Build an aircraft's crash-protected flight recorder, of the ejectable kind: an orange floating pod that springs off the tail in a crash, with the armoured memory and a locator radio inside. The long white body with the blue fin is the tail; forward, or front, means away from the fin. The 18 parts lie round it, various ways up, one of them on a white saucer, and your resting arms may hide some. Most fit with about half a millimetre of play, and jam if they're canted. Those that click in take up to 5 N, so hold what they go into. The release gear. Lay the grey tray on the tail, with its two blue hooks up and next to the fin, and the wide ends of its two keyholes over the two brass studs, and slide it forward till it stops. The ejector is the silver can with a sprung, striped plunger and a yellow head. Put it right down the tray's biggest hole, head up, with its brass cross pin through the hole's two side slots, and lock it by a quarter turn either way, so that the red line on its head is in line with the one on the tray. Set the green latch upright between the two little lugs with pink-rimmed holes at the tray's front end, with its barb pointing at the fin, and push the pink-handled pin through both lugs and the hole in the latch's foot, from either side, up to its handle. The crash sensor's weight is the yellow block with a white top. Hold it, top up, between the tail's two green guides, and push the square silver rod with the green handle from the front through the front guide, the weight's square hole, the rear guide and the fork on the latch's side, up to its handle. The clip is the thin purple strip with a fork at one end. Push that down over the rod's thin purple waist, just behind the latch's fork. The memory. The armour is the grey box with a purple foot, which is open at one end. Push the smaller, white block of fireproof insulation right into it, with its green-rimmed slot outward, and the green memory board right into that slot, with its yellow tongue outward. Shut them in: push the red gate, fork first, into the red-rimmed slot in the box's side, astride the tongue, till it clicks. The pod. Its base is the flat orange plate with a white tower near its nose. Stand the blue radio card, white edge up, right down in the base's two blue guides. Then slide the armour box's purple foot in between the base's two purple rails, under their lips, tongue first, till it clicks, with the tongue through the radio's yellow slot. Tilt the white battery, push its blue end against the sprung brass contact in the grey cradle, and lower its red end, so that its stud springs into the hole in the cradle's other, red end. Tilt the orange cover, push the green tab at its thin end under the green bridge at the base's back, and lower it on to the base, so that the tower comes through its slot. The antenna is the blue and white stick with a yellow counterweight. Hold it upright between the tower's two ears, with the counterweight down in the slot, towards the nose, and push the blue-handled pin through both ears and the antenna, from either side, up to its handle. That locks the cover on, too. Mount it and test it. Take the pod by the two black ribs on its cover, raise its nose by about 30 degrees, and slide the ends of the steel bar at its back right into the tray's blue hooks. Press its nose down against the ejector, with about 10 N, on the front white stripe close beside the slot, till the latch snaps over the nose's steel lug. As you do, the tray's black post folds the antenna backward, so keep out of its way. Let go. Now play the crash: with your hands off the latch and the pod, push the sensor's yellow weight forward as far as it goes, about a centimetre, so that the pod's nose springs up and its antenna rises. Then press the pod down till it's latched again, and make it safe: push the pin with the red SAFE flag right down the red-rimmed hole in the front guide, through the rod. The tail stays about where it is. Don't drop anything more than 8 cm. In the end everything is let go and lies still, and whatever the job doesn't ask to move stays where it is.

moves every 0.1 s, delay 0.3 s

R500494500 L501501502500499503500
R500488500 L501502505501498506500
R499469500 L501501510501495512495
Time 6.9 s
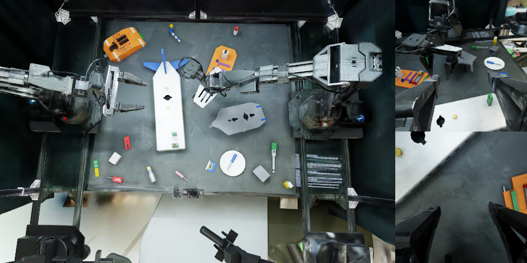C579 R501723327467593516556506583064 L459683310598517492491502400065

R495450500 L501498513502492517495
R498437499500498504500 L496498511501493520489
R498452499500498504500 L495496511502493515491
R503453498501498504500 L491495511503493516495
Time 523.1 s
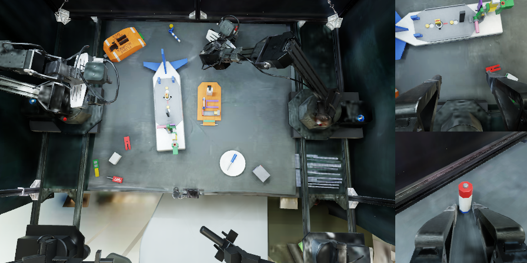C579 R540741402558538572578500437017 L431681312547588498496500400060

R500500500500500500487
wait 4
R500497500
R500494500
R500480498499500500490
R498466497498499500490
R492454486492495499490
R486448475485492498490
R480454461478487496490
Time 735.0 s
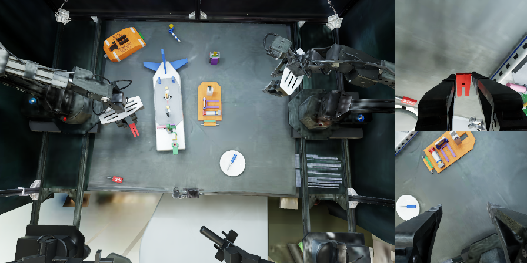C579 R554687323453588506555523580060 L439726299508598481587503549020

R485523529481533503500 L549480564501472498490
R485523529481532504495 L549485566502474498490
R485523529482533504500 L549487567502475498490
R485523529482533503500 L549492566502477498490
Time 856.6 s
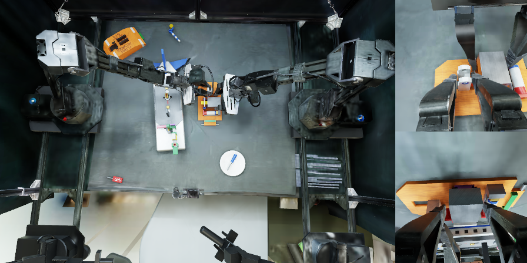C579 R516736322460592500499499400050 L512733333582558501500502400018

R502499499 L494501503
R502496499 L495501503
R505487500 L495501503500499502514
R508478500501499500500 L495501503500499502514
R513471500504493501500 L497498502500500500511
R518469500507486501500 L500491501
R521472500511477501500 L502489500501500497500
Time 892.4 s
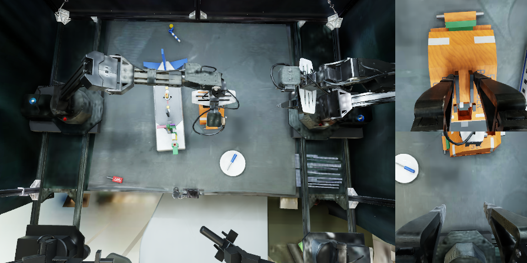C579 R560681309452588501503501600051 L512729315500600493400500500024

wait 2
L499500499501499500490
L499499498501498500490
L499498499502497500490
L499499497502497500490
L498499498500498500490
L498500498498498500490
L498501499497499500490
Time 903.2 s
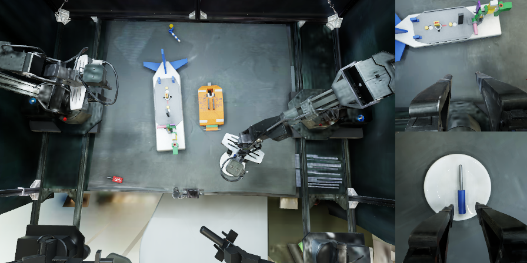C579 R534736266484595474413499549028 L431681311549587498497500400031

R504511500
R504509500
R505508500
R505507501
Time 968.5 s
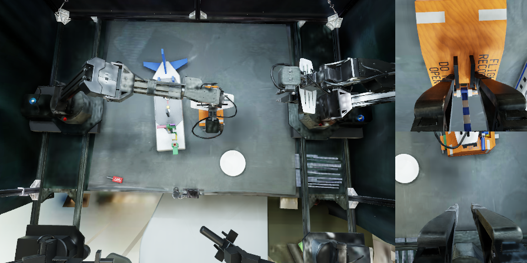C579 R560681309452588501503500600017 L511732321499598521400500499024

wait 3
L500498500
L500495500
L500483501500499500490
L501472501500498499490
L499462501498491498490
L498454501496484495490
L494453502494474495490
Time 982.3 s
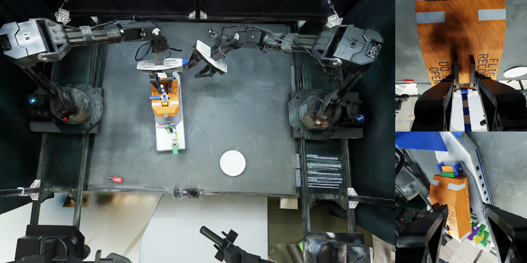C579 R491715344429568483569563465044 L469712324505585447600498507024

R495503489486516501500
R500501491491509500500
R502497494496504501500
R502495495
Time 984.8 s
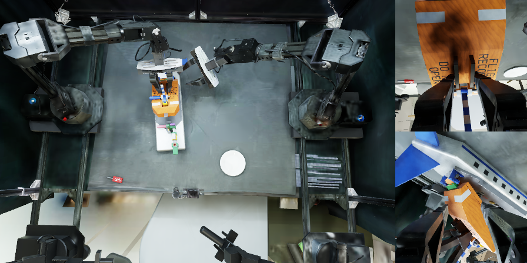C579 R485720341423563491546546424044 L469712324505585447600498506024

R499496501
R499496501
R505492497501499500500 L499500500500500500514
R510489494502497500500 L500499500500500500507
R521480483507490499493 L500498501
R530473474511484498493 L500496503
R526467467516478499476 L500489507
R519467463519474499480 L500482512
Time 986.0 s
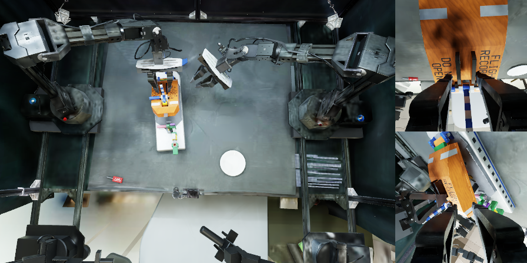C579 R495706328428567482566559453015 L468710324502584447600500503031

R457490474524477499500 L482471500517520483500
R450498480523480499500 L476478492519524482500
R457509488517487499500 L474483489520526483500
R467516494511493500500 L474484490520527483500
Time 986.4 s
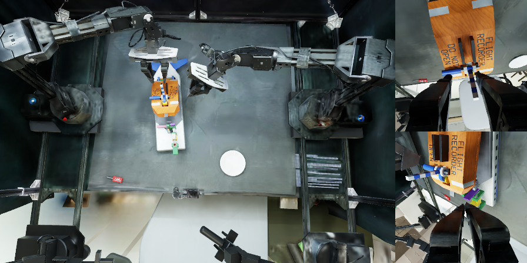C579 R489697316436574478577564494000 L465699328505589454599490491031

R480515500506497500500 L473486491520527483500
R488511503 L473486491520527484500
R492505502 L473486492520528485500
R494504502 L474487492519529485500
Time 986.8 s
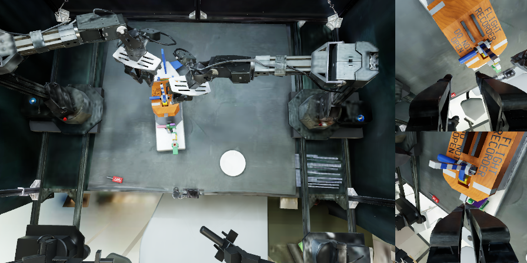C579 R477700311441579482576562519000 L455693323512595473586476454031

R494502501 L475488492519529486500
R495502501 L476488491519529486500
R494502501 L478489490519530486500
R495502501 L479489489518530487500
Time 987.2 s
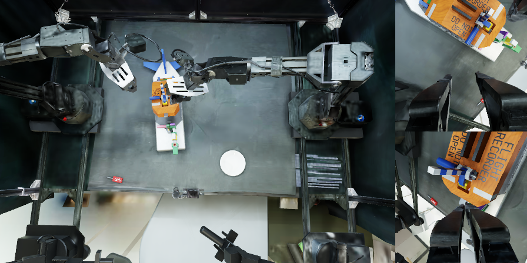C579 R476701311441579483577561520000 L444687319525596489557476421031

R494502501 L481491489516528488500
R494502501 L484492488515526489500
R494502501 L491496493510518493500
R494502501 L497498496506511496500
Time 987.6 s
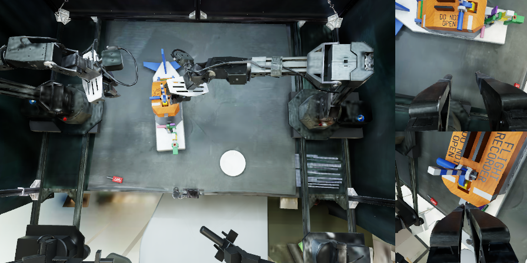C579 R476701311441579483577561520000 L435683314539592497519489402031

R494502501 L501500501503503499500
R496501501 L504500501
R498500500 L504501501
L504501502
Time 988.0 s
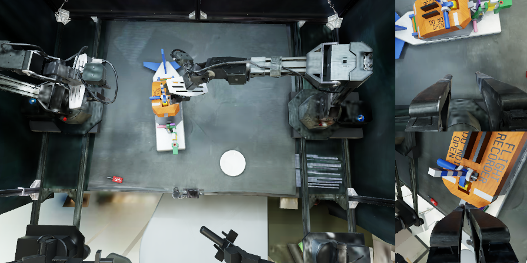C579 R475702311441579483576561520000 L430681311547588498496499400031

L504501502
L504501502
L504501502
L504501502
L504501502
L504501502
L503500501
L502499501
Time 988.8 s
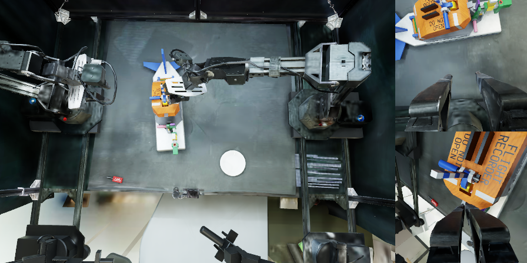C579 R474702311441579484576561520000 L430681311548588498495500400031

L502499501
L502499501
L502499501
L502499501
L502499501
L501498501
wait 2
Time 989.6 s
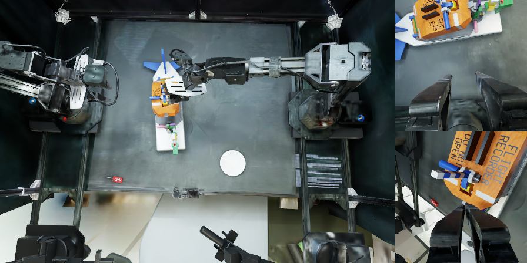C579 R474702311441579484576562520000 L431682311547588498495501400031

hold
hold
hold
hold
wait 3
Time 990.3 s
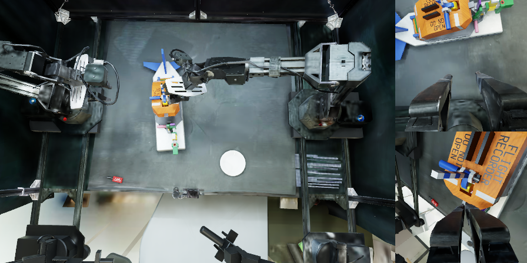C579 R474702311441579484576562520000 L431682311547588499496501400031

hold
R500506501
R500510501
R500515501
R502519502500501499500
R503516501
R503513501
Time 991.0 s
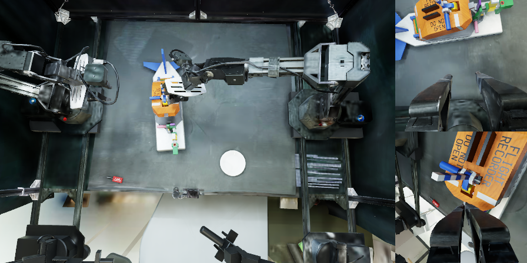C579 R473702311440578484576562520000 L431681311547588499496501400031

R504515497
R506518495500498498500
R506519493
R505518492
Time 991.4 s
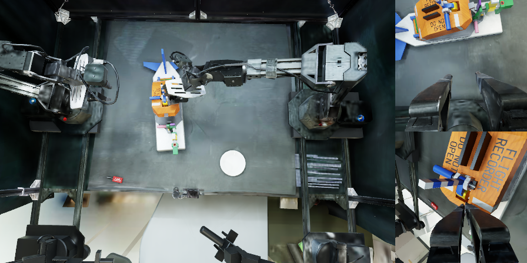C579 R473706312439578484576563519000 L431681311547588499496501400031

R506521491
R506522491500499497500
R506523492500499497500
R507522492501499497500
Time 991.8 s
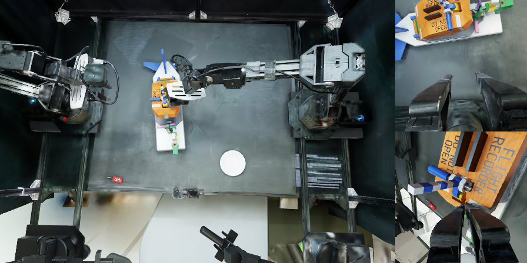C579 R473709310439578484575563519000 L431681311547588499496501400031

R507523494501499497500
R506522495500499497500
R507519496500499497500
R507518497501499497500
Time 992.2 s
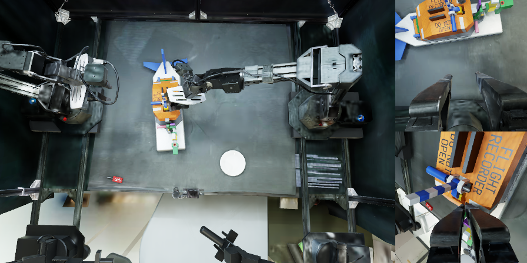C579 R474713308439578484575563519000 L431681311547588499496501400031

R507517497501499497500
R506518497501499497500
R507518498500499497500
R507517497500498497500
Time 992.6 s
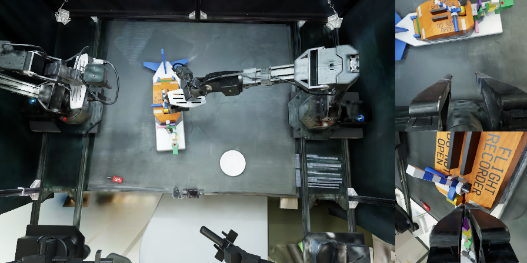C579 R474717307440578484576563519000 L431681311547588499496501400031

R508516498500498497500
R508517499501499496500
R508516499501499496500
R508514500500499497500
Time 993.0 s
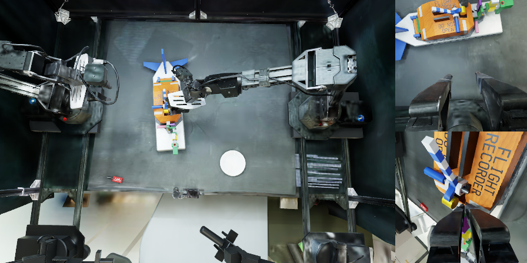C579 R474719306440578483576562519000 L431681311547588499496501400031

R508514500500499497500
R507512500500500497500
R508512501501500496500
R508512501501500496500
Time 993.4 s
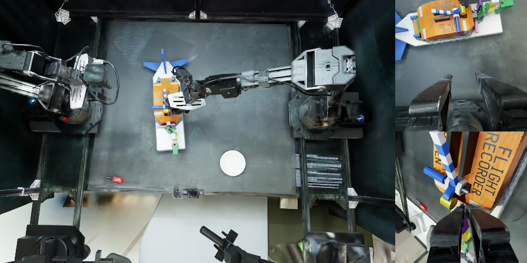C579 R474719305440578483576562520000 L431681311547588499496501400031

R508513501500499497500
R508512501500499497500
R508512501500499497500
R507512501500499497500
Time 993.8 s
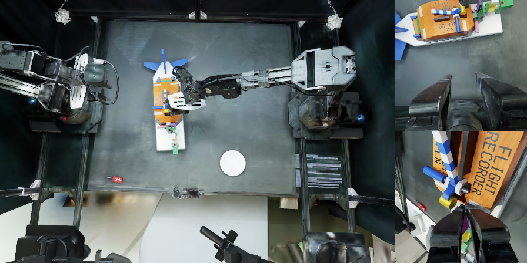C579 R474720305440578483576562520000 L431681311547588499496501400031

R507512501501500497500
R507511502501500497500
R508511502501500497500
R508511502500500497500
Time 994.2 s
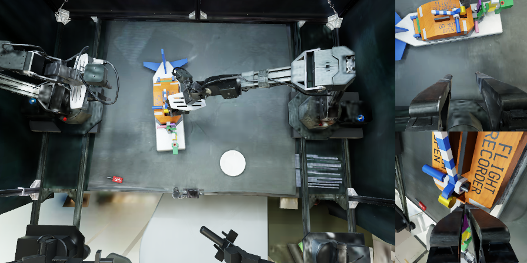C579 R474720305440578483576562520000 L431681311547588499496501400031

R507511502500500496500
R507510502500500497500
R506510502
R506509502
R506510502
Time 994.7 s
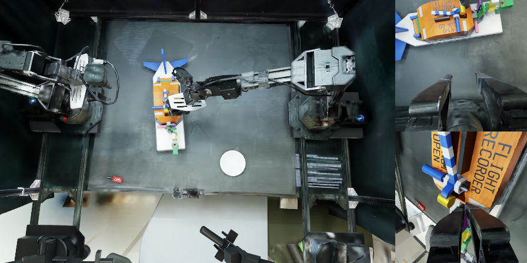C579 R474720305440579483576562520000 L431681311547588499496501400031

R506510502
R506510502
R506510502
R507510502500500497500
R505508502
R504505503
R503505503
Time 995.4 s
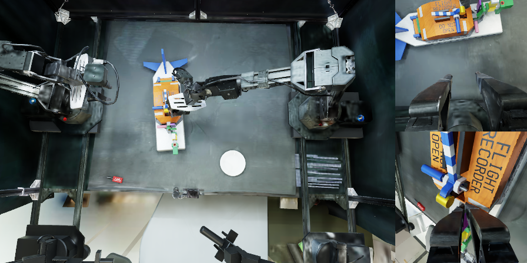C579 R474721304441579483576562520000 L431681311547588499496501400031

R503505503
R503505503
R503505503
R503504503
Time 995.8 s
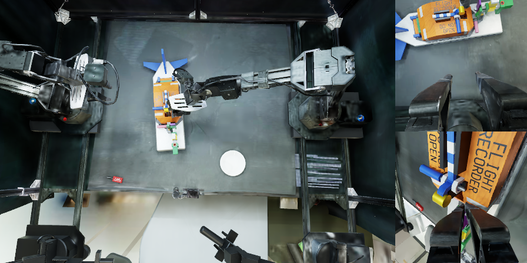C579 R475722304441579483577561520000 L431681311547588499496501400031

R503504503
R502502503
R502501503
R501499504501500500500
R501498504
R500496504
R500495505500501501500
R499491506
R499487507
R499480508
R498473510
R496467509500501503500
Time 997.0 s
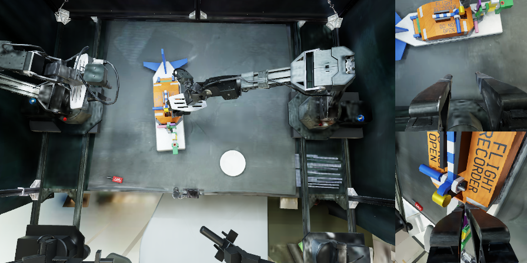C579 R475722304442579483577561520000 L431681311547588499496501400031

R495462508500502504500
R494465505501501504500
R495470503501501504500
R495476502500500504500
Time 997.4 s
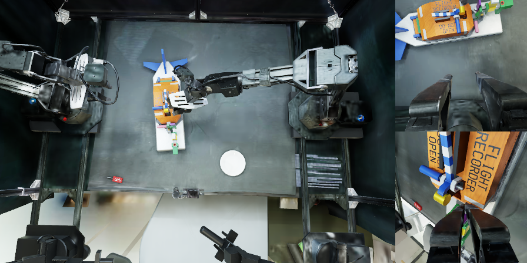C579 R476719306444581483578559520000 L431681311547588499496501400031

R495479502500500504500
R495481502500501504500
R495481502500501505500
R495481502500501505500
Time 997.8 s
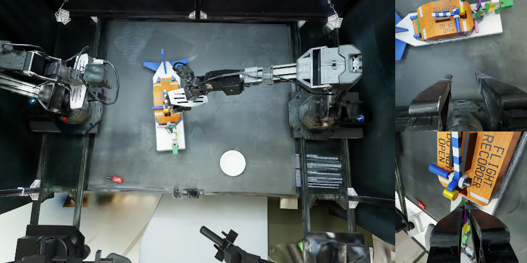C579 R476715307444581483579559520000 L431681311547588499496501400031

R495482502500500504500
R496483502500500503500
R496483502500500503500
R496483503501500504500
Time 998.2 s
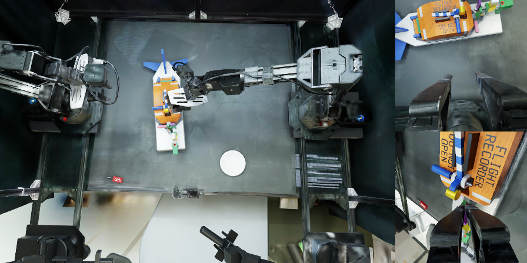C579 R476714307443581483578559519000 L431681311547588499496501400031

R496483503501501504500
R495482503501501504500
R495483502500500504500
R496483502500500504500
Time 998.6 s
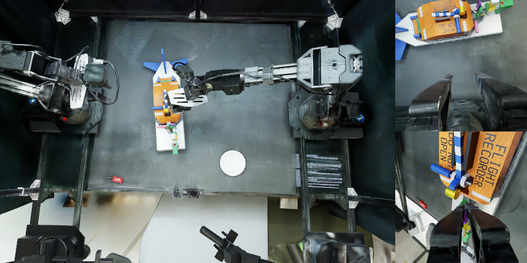C579 R476714306444581483578559520000 L431681311547588499496501400031

R496483502500501504500
R496483503500501504500
R496483502500500504500
R496483501500500504500
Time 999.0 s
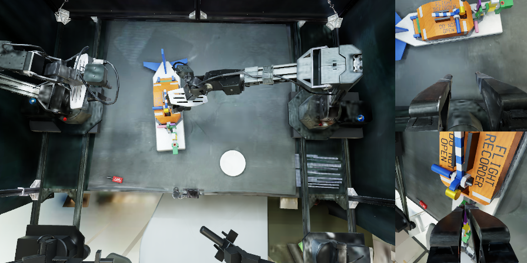C579 R476714306443581483578559520000 L431681311547588499496501400031

R496483503501500504500
R496483503501501504500
R496483503500501504500
R496483502500500504500
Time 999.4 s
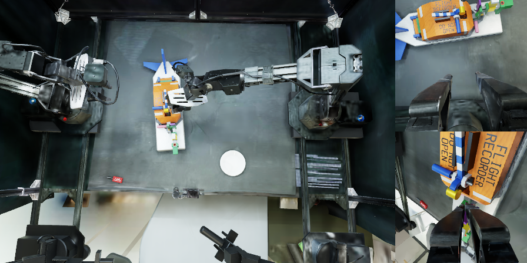C579 R476714306443581483578559519000 L431681311547588499496501400031

R496483502500501504500
R497483502501500503500
R496483502500500503500
R496484502500501504500
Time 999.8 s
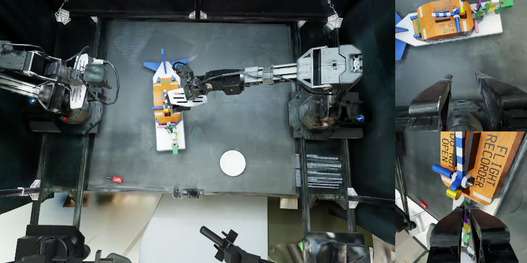C579 R476714306443580483578559520000 L431681311547588499496501400031

R495483502500501504500
R496483502500501504500
R497484502500501503500
R497484502500501503500
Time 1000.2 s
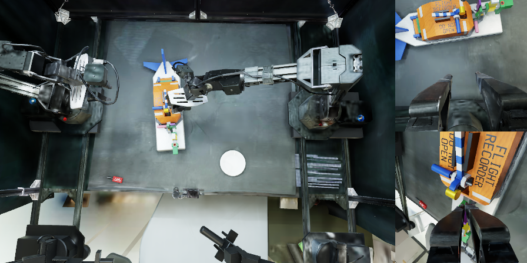C579 R476714307443581483578559520000 L431681311547588499496501400031

R497480500500500503500
R496476498
R497472485500500498500
R499471472501499494500
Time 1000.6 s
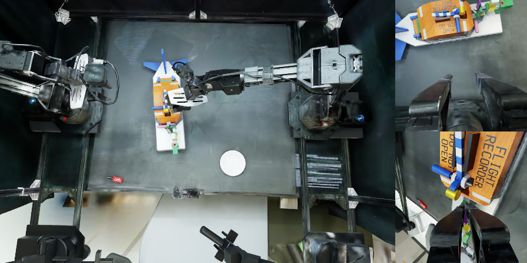C579 R476714307444581483578559520000 L431681311547588499496501400031

R502478458504498490500
R504486453506498489500
R503498465506498492500
R500507480504499495500
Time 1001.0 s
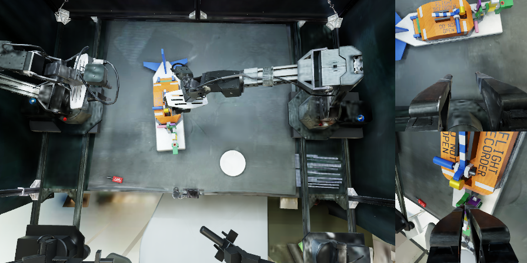C579 R477710302450585484583553519000 L431681311547588499496501400031

R497505494
R496501500
R496496501
R496494500
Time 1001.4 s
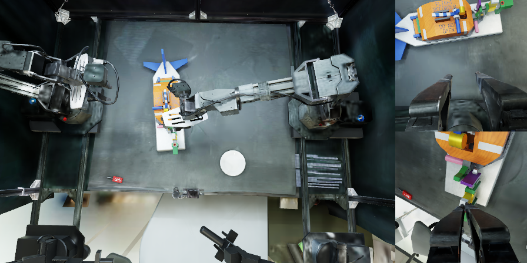C579 R478712290460591488588542523000 L431681311547588499496501400031

R497494500
R497494500
R497494500
R497494500
R497494500
R497494500
R497494500
R497494500
R497494500
R497494500
R497494500
R498495500
R498496500
R499497500
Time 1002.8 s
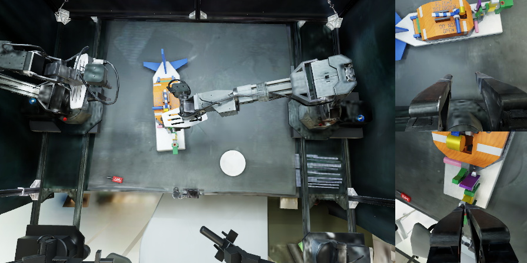C579 R478713290460591489588542523000 L431681311547588499496501400031

R499497500
R500498500
R500498500
R500498500
R500498500
R500498500
R500498500
R500498500
R500498500
R500500500
R500502500
R500507500
R501511500
R502515501
R504517501
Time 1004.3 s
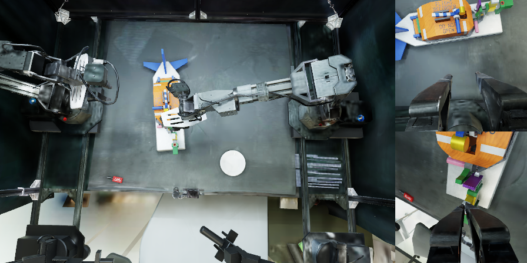C579 R477712290459590489588543522000 L431681311547588499496501400031

R504518501
R504519501
R504518501
R505516501
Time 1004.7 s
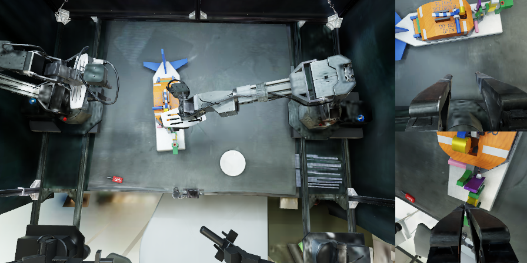C579 R476714290457590489587545522000 L431681311547588499496501400031

R504514501
R504512501
R504511501
R505510501
